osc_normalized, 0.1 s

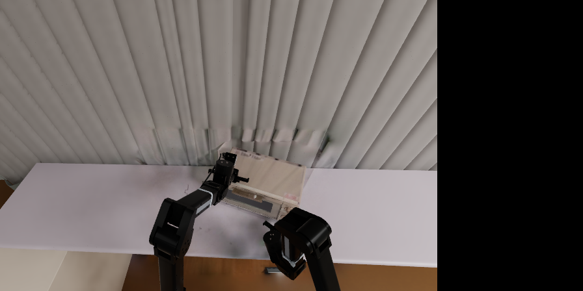R 324 -175 77, 88 -34 -34, -46 -80 -38, 13. L 501 46 215, 80 -28 -53, 32 95 0, 0. Camera -94 71 1005, 69 4 -73, 2 -100 -3

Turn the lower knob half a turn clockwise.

[0.000, 0.000, 0.000, 0.271, -0.105, -0.104, 0.91, 0.000, 0.000, 0.000, 0.000, 0.000, 0.000, 1.00]
